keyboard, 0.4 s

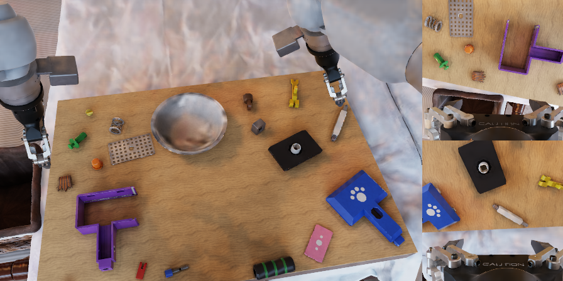R 300 627 539, 41 91 9, -11 -5 99, 101. L -343 598 358, -19 98 2, 33 8 -94, 101. Camera 977, 0 85 53, 100 0 0

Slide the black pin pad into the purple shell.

R> a8 f42 s5 k4 q6 j9 x40 L> d10 f26 s13 e12 j1 x25
